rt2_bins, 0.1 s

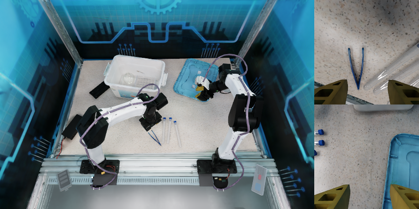R 383 -226 132, 15 68 -72, 98 -20 1, 40. L 202 31 86, -2 -9 -100, 62 -78 6, 41. Camera -165 2 959, 50 0 -87, 0 -100 0

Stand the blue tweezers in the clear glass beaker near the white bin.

0 128 128 128 128 128 128 144 127 129 126 129 129 128 145
